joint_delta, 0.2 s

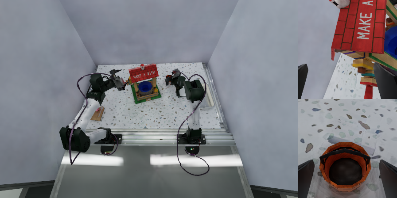R joints 7 130 60 62 -18 -3, 550 -189 44, 91 41 -11, 41 -91 2, 84. L joints -8 63 51 0 42 53, 346 164 301, 64 -76 -12, -59 -38 -71, 85. Camera -208 -47 932, 51 5 -86, 1 -100 -5

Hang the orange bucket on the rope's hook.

R503505501497507506501 L500500500500500500501
